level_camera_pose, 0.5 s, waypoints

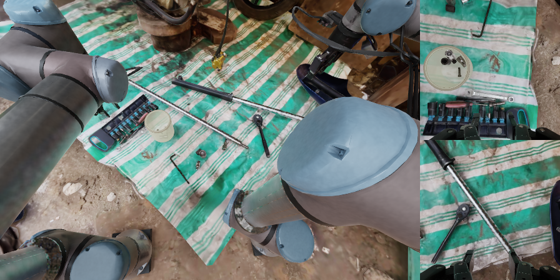R 419 441 487, 0 100 0, 84 0 54, 48. L -308 510 341, 0 100 -1, -58 -1 -82, 38. Camera 766, 6 91 42, 100 -7 0
R605610372500600500584500554048 L423627335500600499442499418038

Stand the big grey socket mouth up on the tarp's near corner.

L406614328500600499442499418048
